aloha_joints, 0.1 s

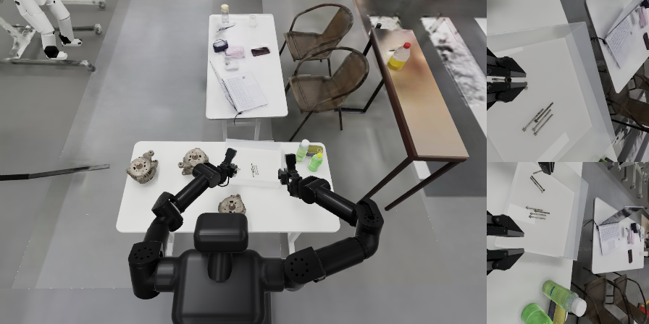R joints -87 -70 109 -112 -104 16 -34, 524 -284 213, 70 11 -71, 15 -99 0, 18. L joints -51 6 -58 -56 57 41 18, 616 -33 91, 59 -32 -74, -47 -88 0, 8. Camera -107 -46 1430, 49 -3 -87, -1 -100 3
[-0.896, 0.112, -1.019, -0.984, 0.991, 0.721, 0.315, 0.08, -1.524, -1.220, 1.910, -1.961, -1.810, 0.271, -0.586, 0.17]

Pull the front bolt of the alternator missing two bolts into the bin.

[-0.899, 0.084, -1.034, -0.923, 0.970, 0.687, 0.286, 0.00, -1.524, -1.220, 1.910, -1.961, -1.810, 0.271, -0.586, 0.17]
